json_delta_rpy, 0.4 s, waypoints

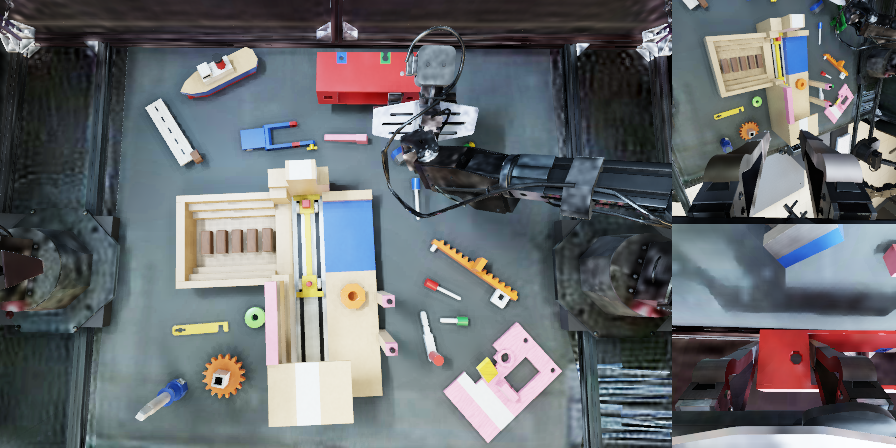R 288 -130 76, 76 -4 -64, 2 100 -4, 46. L 0 247 394, -2 -50 -87, -6 -86 50, 26. Camera 0 1 699, 12 0 -99, 1 -100 0

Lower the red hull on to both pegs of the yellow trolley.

{"right": {"position": {"x": -26.9, "y": -44.8, "z": 33.0}, "rotation": {"roll": -2.0, "pitch": 6.5, "yaw": -12.6}, "grip": 0.01}, "left": {"position": {"x": 0.2, "y": 0.0, "z": -0.3}, "rotation": {"roll": 0.0, "pitch": 0.0, "yaw": -0.1}}}
